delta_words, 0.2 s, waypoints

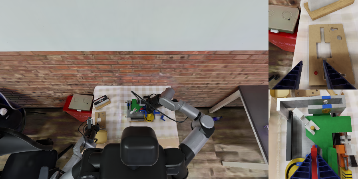R 71 1050 352, -55 83 0, 1 0 100, 12. L -359 1252 279, -7 71 70, 100 2 9, 44. Camera 1296, 0 89 45, 100 0 0

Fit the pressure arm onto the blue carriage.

R left 5 down 3 near 1 ccw 1 tipright 1 close 2 L right 0 open 1
